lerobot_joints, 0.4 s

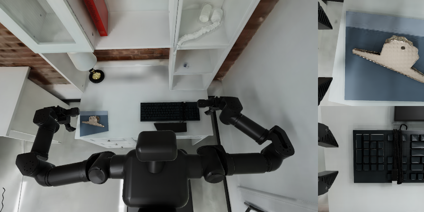R joints 31 -87 -20 -133 -6 43 64, 377 -356 74, 15 7 -99, 99 -1 15, 48. L joints 54 79 44 -90 -8 3 -75, 312 605 19, 1 5 -100, -99 -15 -2, 90. Camera 1 -21 1154, 35 0 -94, -3 -100 -1
{"right_j1.pos": 31.5, "right_j2.pos": -87.5, "right_j3.pos": -19.9, "right_j4.pos": -133.3, "right_j5.pos": -6.1, "right_j6.pos": 42.7, "right_j7.pos": 64.1, "right_grip.pos": 45, "left_j1.pos": 54.4, "left_j2.pos": 79.1, "left_j3.pos": 44.4, "left_j4.pos": -89.9, "left_j5.pos": -7.8, "left_j6.pos": 3.0, "left_j7.pos": -75.2, "left_grip.pos": 83}

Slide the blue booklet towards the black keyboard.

{"right_j1.pos": 31.5, "right_j2.pos": -87.5, "right_j3.pos": -19.9, "right_j4.pos": -133.3, "right_j5.pos": -6.1, "right_j6.pos": 42.7, "right_j7.pos": 64.1, "right_grip.pos": 46, "left_j1.pos": 54.8, "left_j2.pos": 79.2, "left_j3.pos": 43.0, "left_j4.pos": -88.9, "left_j5.pos": -7.6, "left_j6.pos": 2.3, "left_j7.pos": -73.6, "left_grip.pos": 83}
